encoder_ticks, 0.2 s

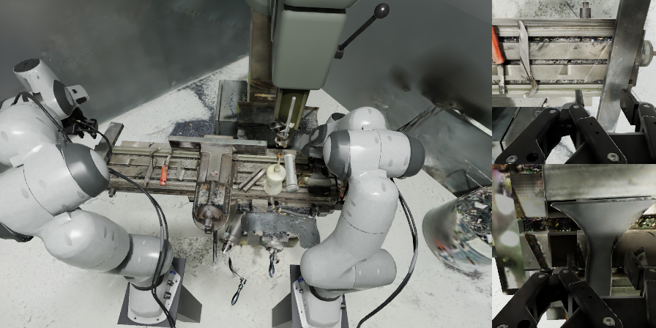R joints 4 23 -8 -131 6 153 -7, 529 -354 25, 0 0 -100, 3 100 0, 55. L joints -1 -7 35 -125 2 123 34, 445 599 285, 8 0 -100, 1 100 0, 44. Camera -187 -17 1118, 54 1 -84, 5 -100 2
2089,2307,1954,559,2117,3787,1973,55,2036,1970,2444,625,2067,3447,2435,44

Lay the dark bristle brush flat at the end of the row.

2086,2317,1957,563,2122,3793,1970,56,2036,1970,2444,625,2067,3447,2435,43
